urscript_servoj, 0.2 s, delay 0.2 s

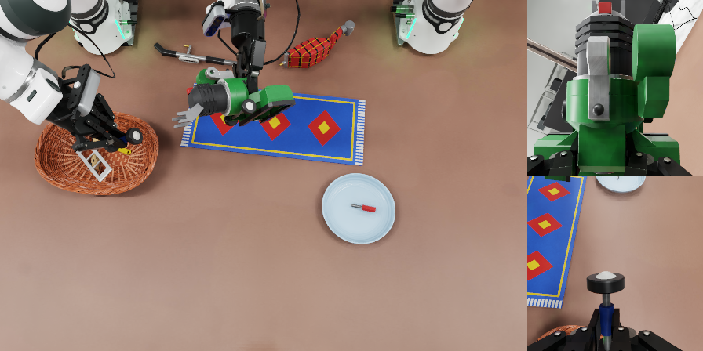R joints -11 -9 25 -130 40 129 -98, 505 -296 305, 11 49 -87, 99 -3 10, 14. L joints -56 19 -22 -114 97 100 -69, 403 -25 331, 99 2 -17, -14 -44 -89, 41. Camera 844 27 1039, -33 -2 -94, -2 100 -2
servoj([-0.1909, -0.1507, 0.4324, -2.2678, 0.6898, 2.2528, -1.7132]) # right
rq_move(215) # right
servoj([-0.9695, 0.3332, -0.3884, -1.9967, 1.6882, 1.7413, -1.2009]) # left
rq_move(139) # left

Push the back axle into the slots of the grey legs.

servoj([-0.1672, -0.1761, 0.3951, -2.2116, 0.9299, 2.1958, -1.7281]) # right
rq_move(255) # right
servoj([-0.9810, 0.3478, -0.3799, -1.9803, 1.6798, 1.7179, -1.2118]) # left
rq_move(252) # left
